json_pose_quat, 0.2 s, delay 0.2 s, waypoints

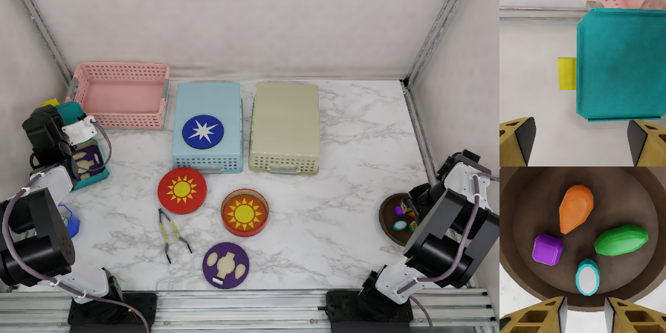R 208 -437 69, 5 10 -99, -93 -35 -8, 28. L 427 484 184, 83 41 -37, -33 -16 -93, 65. Camera -170 -2 969, 51 -2 -86, -1 -100 1
{"right": {"position": [0.208, -0.437, 0.069], "rotation": [0.055, -0.822, 0.566, 0.005], "gripper": 0.028}, "left": {"position": [0.427, 0.484, 0.184], "rotation": [0.479, -0.703, 0.434, -0.297], "gripper": 0.065}}

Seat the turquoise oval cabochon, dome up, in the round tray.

{"right": {"position": [0.203, -0.429, 0.069], "rotation": [0.065, -0.821, 0.566, 0.038]}, "left": {"position": [0.427, 0.484, 0.183], "rotation": [0.477, -0.701, 0.438, -0.299], "gripper": 0.066}}
